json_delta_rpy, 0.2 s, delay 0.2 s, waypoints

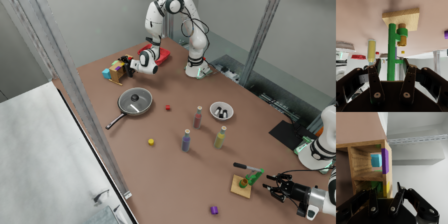R 503 -885 127, 39 -91 -16, 6 -15 99, 58. L 410 443 145, 23 -86 -46, 96 27 -3, 51. Camera 1019 443 1100, -39 -52 -76, -80 61 0

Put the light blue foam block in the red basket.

{"right": {"position": {"x": 1.4, "y": -0.5, "z": -2.0}, "rotation": {"roll": 0.1, "pitch": 0.1, "yaw": 0.0}}, "left": {"position": {"x": 0.2, "y": -0.2, "z": -0.5}, "rotation": {"roll": -0.3, "pitch": -0.2, "yaw": -0.1}}}
